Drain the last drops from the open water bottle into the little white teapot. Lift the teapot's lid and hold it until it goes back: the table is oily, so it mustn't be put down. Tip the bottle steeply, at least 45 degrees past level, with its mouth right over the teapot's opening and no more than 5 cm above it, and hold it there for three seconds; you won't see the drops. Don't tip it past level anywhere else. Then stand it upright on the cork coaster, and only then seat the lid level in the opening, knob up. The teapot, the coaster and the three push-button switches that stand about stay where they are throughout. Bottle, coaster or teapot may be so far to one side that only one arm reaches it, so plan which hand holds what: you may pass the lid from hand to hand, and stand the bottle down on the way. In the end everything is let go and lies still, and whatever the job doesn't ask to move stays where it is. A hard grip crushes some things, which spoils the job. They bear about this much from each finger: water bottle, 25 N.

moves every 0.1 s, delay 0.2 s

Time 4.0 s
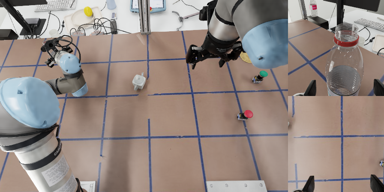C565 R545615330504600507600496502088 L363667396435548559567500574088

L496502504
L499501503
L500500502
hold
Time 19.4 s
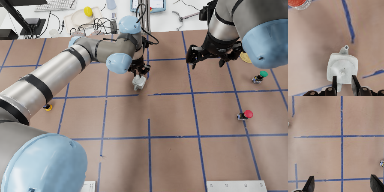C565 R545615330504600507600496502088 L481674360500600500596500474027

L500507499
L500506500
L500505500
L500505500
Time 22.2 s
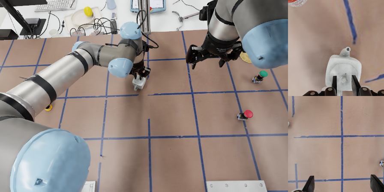C565 R545615330504600507600496502088 L481680360500600500596500474027

L500504499
L500504499
L500504499
L500504500
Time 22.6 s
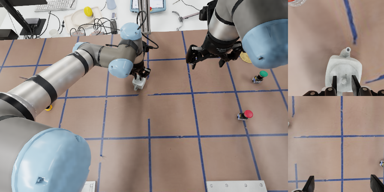C565 R545615330504600507600496502088 L481681360500600500596500474027

L500504500
L500504500
L500504500
L500500500
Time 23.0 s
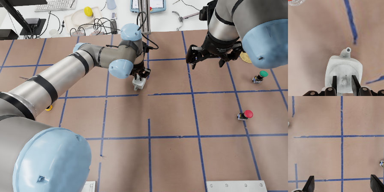C565 R545615330504600507600496502088 L481682360500600500596500474027

hold
L500499500
L500498499
L500497500
L500497500
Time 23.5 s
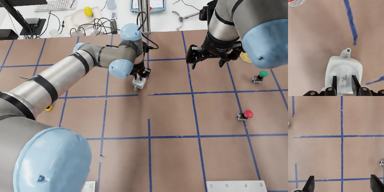C565 R545615330504600507600496502088 L481682360500600500596500474027

L500498500
L500498499
hold
hold
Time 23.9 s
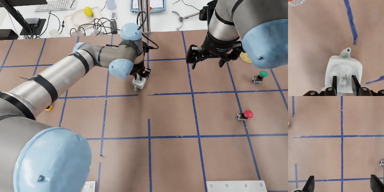C565 R545615330504600507600496502088 L481681360500600500596500474027

hold
hold
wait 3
L500500500500500500474
L500500500500500500474
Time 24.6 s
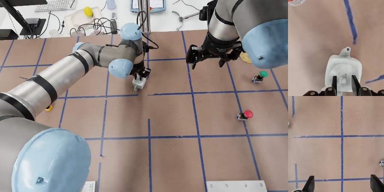C565 R545615330504600507600496502088 L481681360500600500596500474027

L500500500500500500474
hold
L500500500500500500489
L500500500500500500492
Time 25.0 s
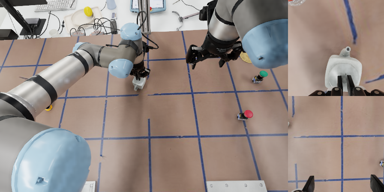C565 R545615330504600507600496502088 L481681360500600500596500474009

L500492500500500500492
L500484500500500500492
L500464500
L500446501
L500453501
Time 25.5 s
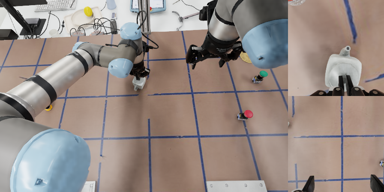C565 R545615330504600507600496502088 L481679360500600500596500474009

L500464501
L500479501
L500489501
L500494501
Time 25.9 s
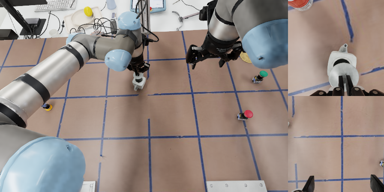C565 R545615330504600507600496502088 L481668360500600500596500474009

L500497501
hold
hold
hold
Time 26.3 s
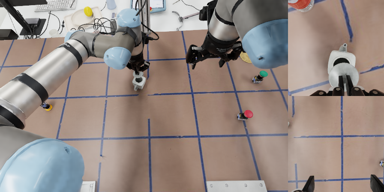C565 R545615330504600507600496502088 L481667360500600500596500474009

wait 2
L474490502500496500492
L418467504500486500492
L365446499500477500492
L377451497499479500492
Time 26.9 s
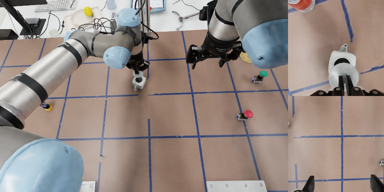C565 R545615330504600507600496502088 L477665361500600500597500476009

L407463495499484500492
L422470490499486500492
L449481492499491500492
L465487494500494500492
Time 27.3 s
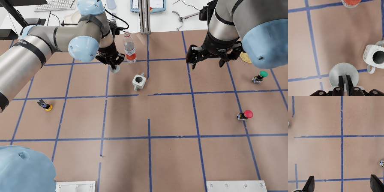C565 R545615330504600507600496502088 L451655361500600500600500491008

L480493496500496500492
L490497497
L495499498
L498500498
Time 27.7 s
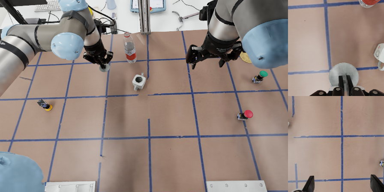C565 R545615330504600507600496502088 L442651359500600500600500497008

hold
hold
hold
hold
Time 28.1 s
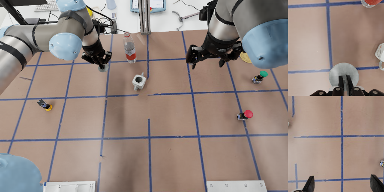C565 R544615330504600507600496502088 L441650359500600500600500498008

hold
R499501502
R496503508501499501500
R492506517503498502500
R486510529505497504500
R480515541508496506500
R473519552510495508500
R468523562512493509500
R462528569514492510500
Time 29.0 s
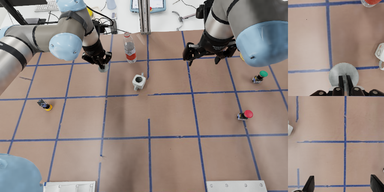C565 R542617336501599511600498504088 L441650359500600500600500498008

R458531576515490511500
R453534580517489512500
R450535583519488513500
R446536583520487513500
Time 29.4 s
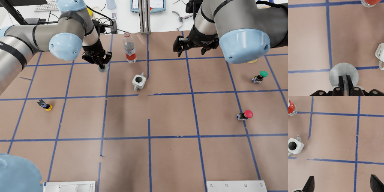C565 R533623353492597522599506510088 L441650359500600500600500498008

R444537582522486513500
R443538578523484513500
R442538573524483513500
R442538567524483513500
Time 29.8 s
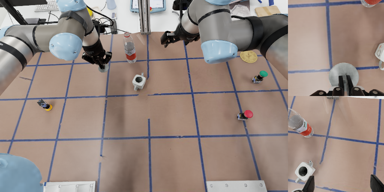C565 R519633375477590538596515524088 L441651359500600500600500498008

R442538559525482512500
R443538551525482512500
R445537542525482511500
R447536533525482510500
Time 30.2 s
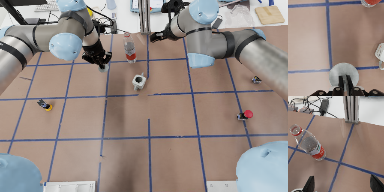C565 R507641390463579549590518539088 L441651359500600500600500498008

R450534525525483509500
R454533516524483508500
R458531509523484507500
R462530502522485506500
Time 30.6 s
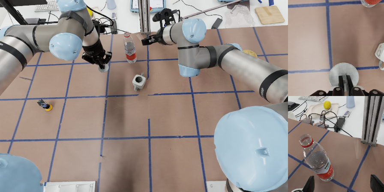C565 R494649399449564558582515555088 L441651359500600500600500498008

R466528497520486506500
R470526493518487505500
R474523491516489504500
R479519490513491503500
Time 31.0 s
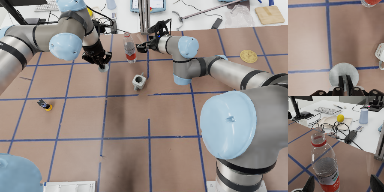C565 R484656401438549561573508568088 L441651359500600500600500498008

R484516491511493502500
R488512493508495502500
R492508495505496501500
R495505496503498501500
